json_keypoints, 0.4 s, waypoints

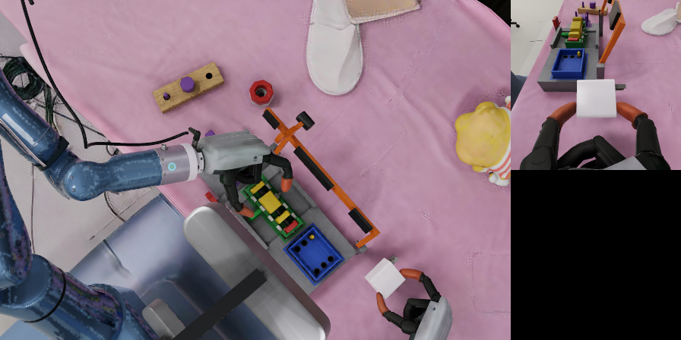R 395 -181 89, -2 81 -58, 100 1 -3, 49, tips 29 96 123, 23 137 140, 4 69 73, -14 77 68, -33 79 67. L 323 75 223, -12 -83 -54, 99 -8 -10, 60, tips -17 83 130, -3 136 152, 7 71 81, 25 77 72, 45 80 77. Camera 223 -9 1374, 10 11 -99, 74 -67 0
{"right": {"points": [397.3, -278.2, 158.8, 360.0, -181.2, 89.5, 429.5, -180.6, 87.6], "thumb": [28.8, 96.4, 123.0], "index": [22.6, 137.4, 140.5], "middle": [3.6, 69.1, 73.4], "ring": [-13.6, 77.3, 67.6], "little": [-32.5, 79.4, 67.3]}, "left": {"points": [338.0, 174.6, 287.8, 362.7, 71.6, 218.8, 283.6, 77.9, 227.2], "thumb": [-16.5, 83.4, 129.8], "index": [-3.4, 135.5, 151.7], "middle": [7.0, 71.3, 80.6], "ring": [24.7, 76.8, 71.6], "little": [45.0, 79.6, 77.0]}}

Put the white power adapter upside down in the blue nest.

{"right": {"points": [335.1, -269.6, 157.9, 333.2, -152.5, 130.1, 353.0, -154.2, 128.6], "index": [22.6, 137.2, 140.5], "ring": [-13.6, 77.3, 67.5]}, "left": {"points": [328.0, 81.9, 217.9, 349.4, -37.9, 179.3, 264.3, -25.8, 192.4], "thumb": [-16.5, 84.1, 129.2], "little": [45.1, 79.6, 77.2]}}
